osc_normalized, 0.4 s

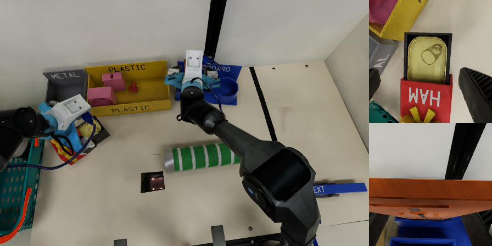R 571 -136 114, 84 -16 -53, -19 -98 -1, 77. L 408 231 90, 32 -11 -94, -80 -57 -21, 91. Camera 114 -36 706, 41 -7 -91, -13 -99 2

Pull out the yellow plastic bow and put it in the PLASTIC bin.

[-0.101, 0.014, 0.059, 0.002, 0.000, 0.003, -0.70, 0.024, -0.024, -0.228, 0.016, 0.246, -0.015, -1.00]
